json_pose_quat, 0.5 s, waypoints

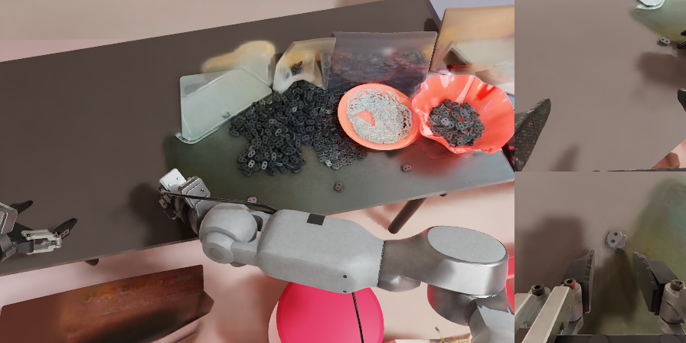R 535 242 24, 56 52 -65, 68 -73 0, 36. L 438 437 122, 72 -27 -64, -35 -94 0, 99. Camera 159 3 855, 45 4 -89, 2 -100 -4
{"right": {"position": [0.535, 0.242, 0.024], "rotation": [0.155, -0.844, -0.333, -0.392], "gripper": 0.036}, "left": {"position": [0.438, 0.437, 0.122], "rotation": [0.074, 0.891, -0.162, 0.418], "gripper": 0.099}}

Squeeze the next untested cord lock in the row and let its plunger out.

{"right": {"position": [0.556, 0.260, 0.010], "rotation": [0.153, -0.845, -0.330, -0.392]}, "left": {"rotation": [0.073, 0.891, -0.161, 0.418], "gripper": 0.100}}
